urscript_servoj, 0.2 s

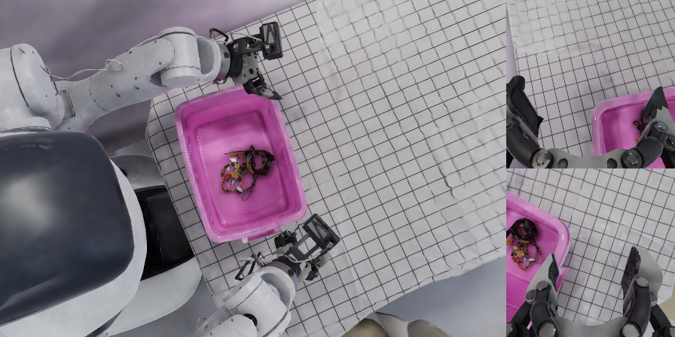R joints -76 -70 75 -129 -67 4 87, 411 -140 244, 58 29 -77, 43 -90 -1, 78. L joints 89 -84 -92 -126 78 -6 -64, 459 242 245, 80 -12 -59, -15 -99 0, 121. Camera 294 -64 1237, 5 11 -99, 96 -29 2
servoj([-1.3192, -1.2229, 1.3123, -2.2600, -1.1765, 0.0733, 1.5264]) # right
rq_move(90) # right
servoj([1.5477, -1.4634, -1.6144, -2.1947, 1.3642, -0.1087, -1.1130]) # left
rq_move(0) # left

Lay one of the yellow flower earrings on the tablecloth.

servoj([-1.1148, -0.9961, 1.0417, -2.2520, -1.0507, 0.3095, 1.5288]) # right
rq_move(175) # right
